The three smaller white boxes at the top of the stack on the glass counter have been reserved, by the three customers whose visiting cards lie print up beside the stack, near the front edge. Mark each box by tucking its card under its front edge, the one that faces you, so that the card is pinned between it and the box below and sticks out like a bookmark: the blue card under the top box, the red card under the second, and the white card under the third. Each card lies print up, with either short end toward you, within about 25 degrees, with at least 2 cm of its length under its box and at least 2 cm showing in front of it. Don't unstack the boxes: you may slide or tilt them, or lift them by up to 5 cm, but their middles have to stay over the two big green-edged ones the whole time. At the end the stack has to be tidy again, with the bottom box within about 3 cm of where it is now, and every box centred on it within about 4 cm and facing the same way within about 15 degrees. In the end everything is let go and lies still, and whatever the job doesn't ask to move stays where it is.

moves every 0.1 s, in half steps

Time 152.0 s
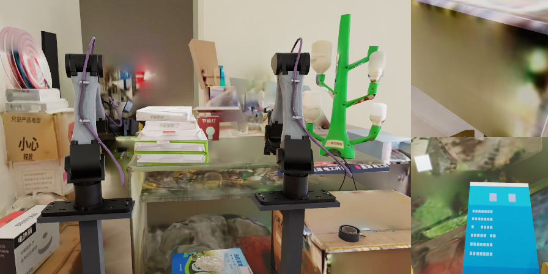C510 R576572553530552580593502464061 L432540539577510563564497423000

R520494494502508496500
R508494495
R502496498
hold
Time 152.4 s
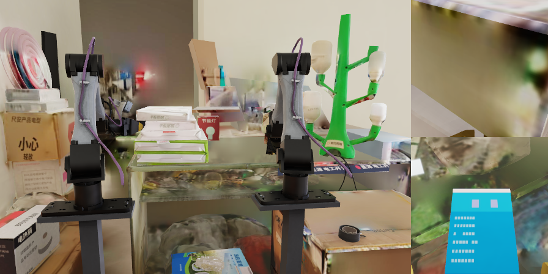C510 R578571553533551580592501461061 L432540539577510563564497423000

R498500496
R498500496
R498500496
R498500496
R498500496
R498500496
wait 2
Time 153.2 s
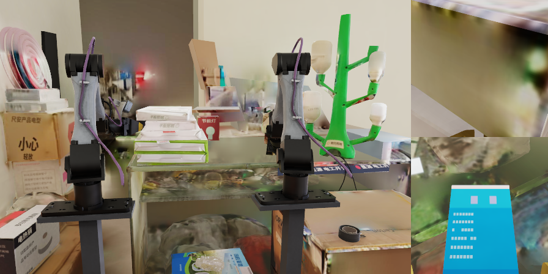C510 R578571553533551579592501461061 L432539539577510563564497423000

hold
R498496500
R498496500
R505502510
R510508517500502500500
R510518519
R510528519
R510540517
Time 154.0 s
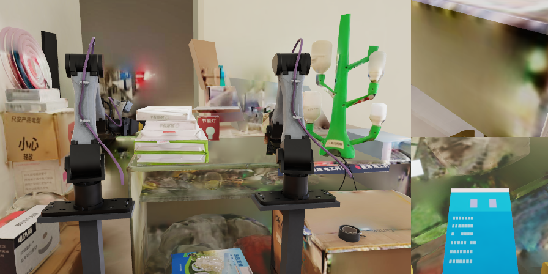C510 R578571553533550580592501461061 L432539539577510563564497423000

R509548513
R507538513
R507524513
R505518514
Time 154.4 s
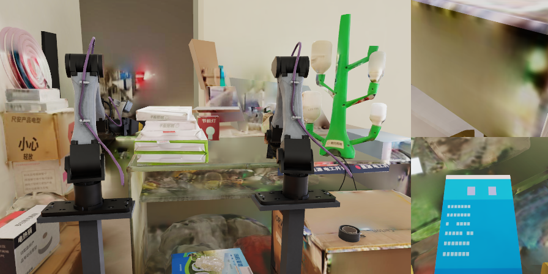C510 R579575553533551579592501461061 L432539539577510563564497423000

R505518512
R505520512498500500495
R505522510498500500495
R505518508498500500494
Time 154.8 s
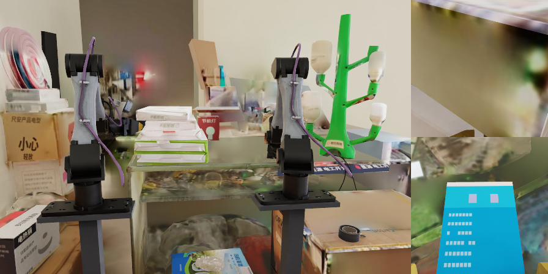C510 R579575555534549580592501461056 L432539539577510563564497423000

R504518500496500500494
R500518496494500503494
R497516494494500503494
R497516492494498503494
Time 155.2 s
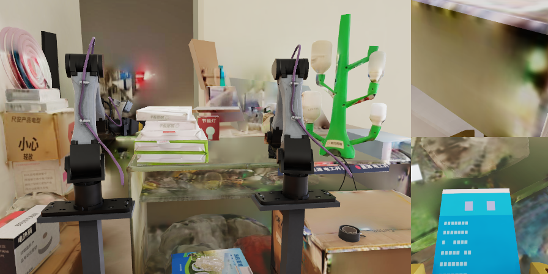C510 R580575556534548581592501460049 L432539539577510563564497423000

R497516492494498501494
R495516492492498501494
R495516492494498503494
R495516492494498503495
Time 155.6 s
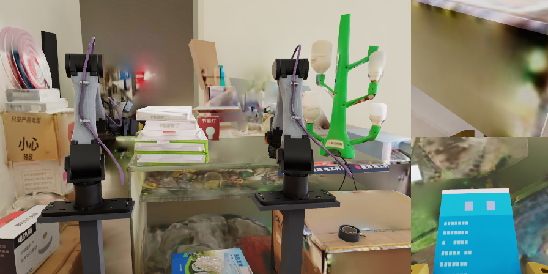C510 R580575556535548580592501460045 L432539539577510563564497423000

R495516492494498503495
R495504492494498501507
R495492492494498501500
R490466485494498501500
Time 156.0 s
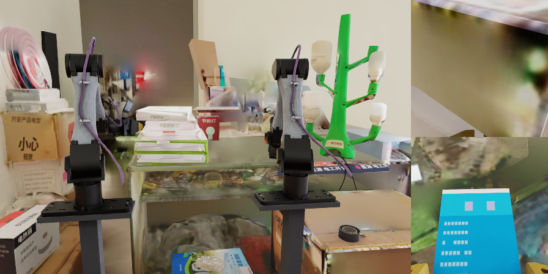C510 R580575556535549580592501460045 L432539539577510563564497423000

R488436479
R465408449496496502500
R444386427502494500500
R426368419510492499500
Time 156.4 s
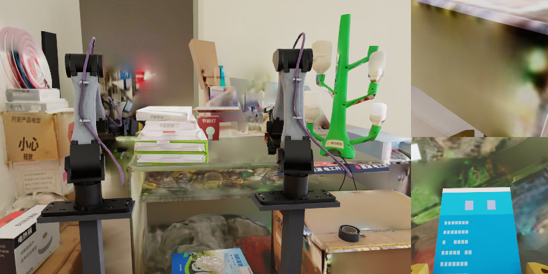C510 R577571548532556576592499462045 L432539539577510563564497423000

R418362422514492499500
R427368417514498499500
R437378410512502499500
R440386405510502499500
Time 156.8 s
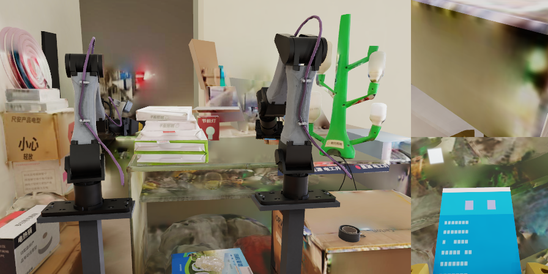C510 R561552536524554581596501472045 L432539539577510563564497423000

R442392401508504499500
R438402406506504497500
R435408410504506498500
R427412429508506499500
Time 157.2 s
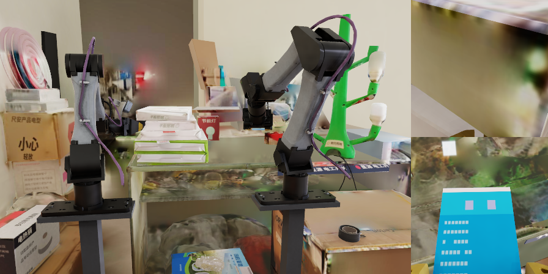C510 R544539520517556581598499481045 L432539539577510563564497423000

R420408446512508501500
R418418460516508502500
R415424472517508504500
R414438483517510504500
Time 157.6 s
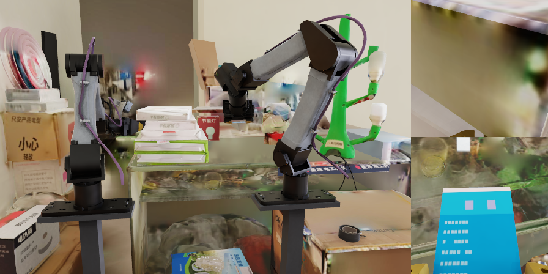C510 R525533513512557581599497488045 L432539539577510563564497423000

R410442489517508504500
R407440491519508508500
R403438494521506510500
R401436494521504510500
